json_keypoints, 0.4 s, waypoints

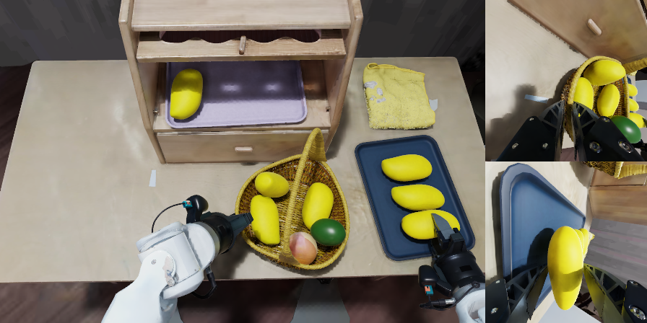R 359 -433 53, 89 6 -46, 43 24 87, 51. L 359 -1 78, 45 -42 -79, 24 -80 56, 11. Camera 149 1 870, 41 -1 -91, -1 -100 1
{"right": {"points": [253.0, -439.7, 108.2, 344.0, -441.0, 22.3, 374.7, -424.2, 83.8]}, "left": {"points": [305.3, 48.8, 173.0, 363.0, -13.2, 86.7, 355.7, 11.1, 69.7]}}

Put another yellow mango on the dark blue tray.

{"right": {"points": [252.4, -439.5, 99.8, 340.1, -442.2, 8.0, 376.6, -422.2, 79.9]}, "left": {"points": [304.6, 49.0, 172.9, 361.8, -8.2, 83.7, 357.0, 7.8, 72.6]}}
